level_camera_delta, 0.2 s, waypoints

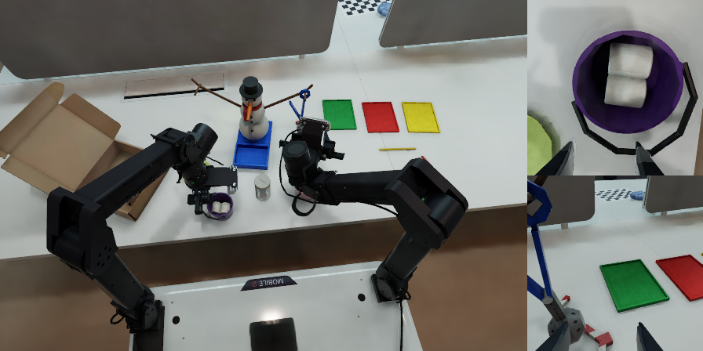R 132 677 522, 31 20 93, 95 -5 -31, 45. L -175 744 365, 6 100 2, 4 1 -100, 39. Camera 824, -2 87 49, 100 2 0

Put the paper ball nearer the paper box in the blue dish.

R537513494497521506497 L473498511502479496501
